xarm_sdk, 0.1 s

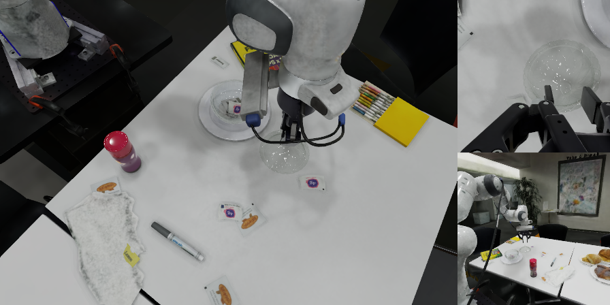R 677 192 103, 1 -1 -100, -57 82 -2, 37. Camera 801 -134 653, -30 34 -89, 74 67 1
arm.set_servo_cartesian([676.7, 192.3, 103.2, -179.1, -0.1, -145.3])
arm.set_gripper_position(356)

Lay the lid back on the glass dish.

arm.set_servo_cartesian([683.2, 204.9, 96.2, -180.5, -0.5, -144.0])
arm.set_gripper_position(358)
